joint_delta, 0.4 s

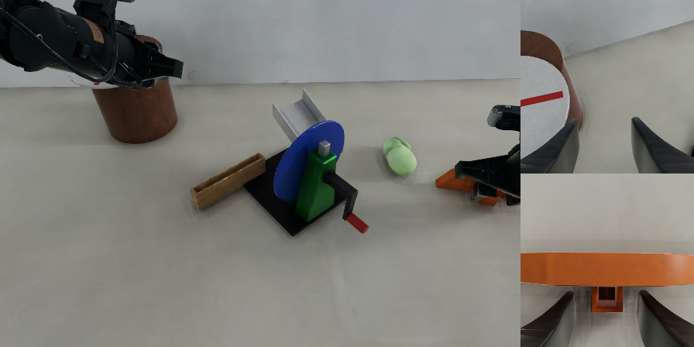R joints -11 108 -52 6 17 -5, 373 -369 25, 35 -7 -94, -20 -98 -1, 44. L joints -18 99 -65 15 9 -13, 469 153 193, 76 -22 -62, -29 -96 -2, 37. Camera 8 -15 451, 69 2 -72, 1 -100 -1

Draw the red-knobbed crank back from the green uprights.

R513409518507571474500 L442470590482405540499
